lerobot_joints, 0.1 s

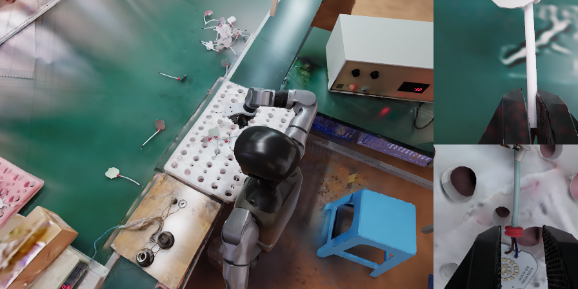R joints -35 -93 23 -20 47 64 49, 233 -251 113, 18 20 -96, 74 -67 0, 16. L joints 28 56 54 11 -20 41 -41, 129 507 80, 56 35 -75, 25 -93 -26, 4. Camera -50 303 983, 30 -42 -86, -81 -58 0
{"right_j1.pos": -34.5, "right_j2.pos": -92.9, "right_j3.pos": 22.7, "right_j4.pos": -19.6, "right_j5.pos": 47.4, "right_j6.pos": 63.7, "right_j7.pos": 49.1, "right_grip.pos": 20, "left_j1.pos": 28.4, "left_j2.pos": 56.2, "left_j3.pos": 54.0, "left_j4.pos": 11.5, "left_j5.pos": -19.8, "left_j6.pos": 40.7, "left_j7.pos": -41.4, "left_grip.pos": 4}

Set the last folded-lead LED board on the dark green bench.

{"right_j1.pos": -34.5, "right_j2.pos": -92.9, "right_j3.pos": 22.7, "right_j4.pos": -19.6, "right_j5.pos": 47.4, "right_j6.pos": 63.7, "right_j7.pos": 49.1, "right_grip.pos": 19, "left_j1.pos": 26.3, "left_j2.pos": 54.0, "left_j3.pos": 50.3, "left_j4.pos": 18.1, "left_j5.pos": -16.1, "left_j6.pos": 33.7, "left_j7.pos": -38.4, "left_grip.pos": 1}
